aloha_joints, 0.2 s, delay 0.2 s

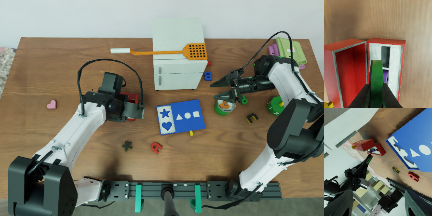R joints -12 118 90 -78 -58 16, 368 -184 168, 4 86 -51, -59 -39 -71, 49. L joints -13 88 56 -41 4 86, 312 176 103, 27 -13 -96, -95 12 -28, 12. Camera 67 33 794, 34 -1 -94, 0 -100 1
[-0.220, 1.537, 0.981, -0.721, 0.072, 1.497, 0.13, -0.201, 2.053, 1.579, -1.368, -1.020, 0.286, 0.54]

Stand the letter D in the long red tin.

[-0.223, 1.556, 0.943, -0.663, 0.078, 1.500, 0.06, -0.201, 2.053, 1.579, -1.368, -1.020, 0.286, 0.56]
